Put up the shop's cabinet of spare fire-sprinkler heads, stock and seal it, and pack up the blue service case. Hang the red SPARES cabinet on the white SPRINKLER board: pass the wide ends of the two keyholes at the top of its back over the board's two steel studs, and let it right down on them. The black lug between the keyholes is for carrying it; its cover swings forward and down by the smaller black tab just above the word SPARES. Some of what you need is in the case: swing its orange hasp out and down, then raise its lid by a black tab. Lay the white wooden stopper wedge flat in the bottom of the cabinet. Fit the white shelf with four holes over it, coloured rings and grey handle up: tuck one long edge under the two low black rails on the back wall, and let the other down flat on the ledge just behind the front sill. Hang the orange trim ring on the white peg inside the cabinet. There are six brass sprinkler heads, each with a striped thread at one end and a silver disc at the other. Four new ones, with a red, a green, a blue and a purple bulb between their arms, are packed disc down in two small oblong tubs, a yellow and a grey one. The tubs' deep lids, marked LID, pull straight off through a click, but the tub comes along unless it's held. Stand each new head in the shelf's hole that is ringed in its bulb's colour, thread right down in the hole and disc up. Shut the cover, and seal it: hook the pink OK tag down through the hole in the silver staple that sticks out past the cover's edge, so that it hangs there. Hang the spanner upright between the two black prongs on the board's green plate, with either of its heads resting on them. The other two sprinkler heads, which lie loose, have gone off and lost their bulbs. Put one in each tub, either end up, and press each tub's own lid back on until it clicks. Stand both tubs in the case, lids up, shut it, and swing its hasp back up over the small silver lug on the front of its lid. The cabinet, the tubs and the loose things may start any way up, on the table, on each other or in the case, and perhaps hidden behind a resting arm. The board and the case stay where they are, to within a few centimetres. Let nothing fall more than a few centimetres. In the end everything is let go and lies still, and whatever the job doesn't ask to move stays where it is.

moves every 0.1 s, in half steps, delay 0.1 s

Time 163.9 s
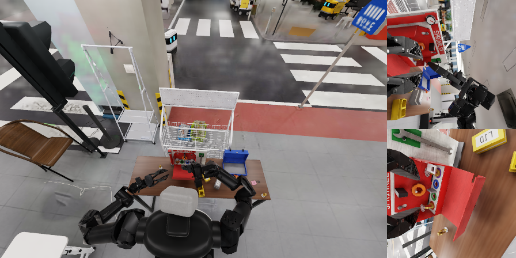C552 R491780379470580552407488466062e580743310 L455774359590492542543512410028e363743266

R608476479453530498500
R608488477450530496500
R607494475450532496500
R607502474450532496500
R608508471450530496500e537444492
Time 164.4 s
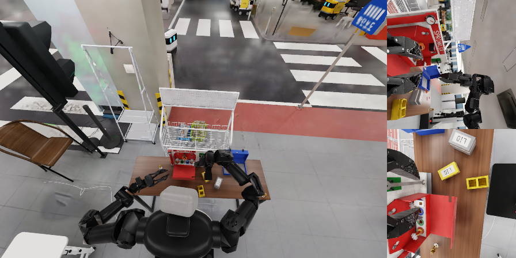C552 R517776370481597516402481498062e588733311 L455774359590492542543512410028e363743266

R604534472451530498500e533454491
R605556476452530496500
R596584472454526495500
R586598474458524496500
R580604471459524498500e479512515
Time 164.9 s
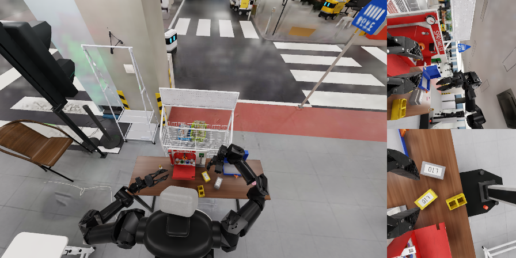C552 R542788363482596479405488528062e592727309 L455774359590492542543512410028e363743266

R575602470459524498500e463514526
R569578479468518494500
R552562485477514497500
R525534493487508499500
R514512499495504495500
